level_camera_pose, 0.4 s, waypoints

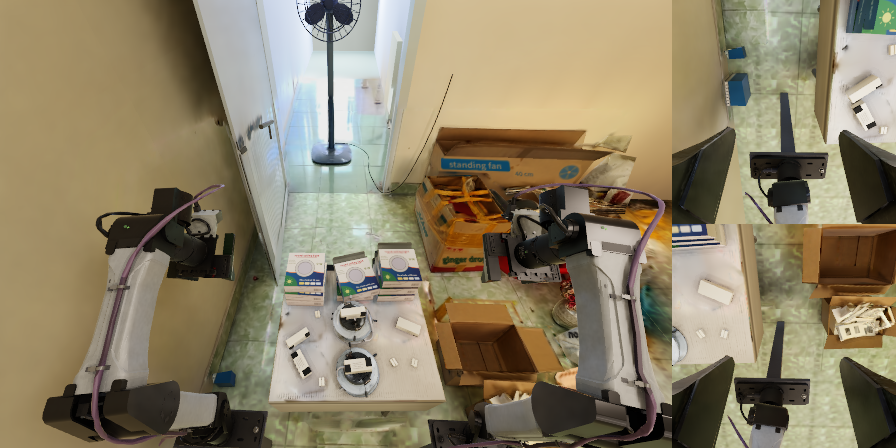R 388 525 334, 0 89 45, 100 1 -3, 87. L -299 547 355, 4 90 44, 100 -3 -3, 87. Camera 837, 0 72 69, 100 0 0
R597631334500589545600501497087 L425637339504590544600497497087

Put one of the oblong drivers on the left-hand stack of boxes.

L452664335496584554593484532087
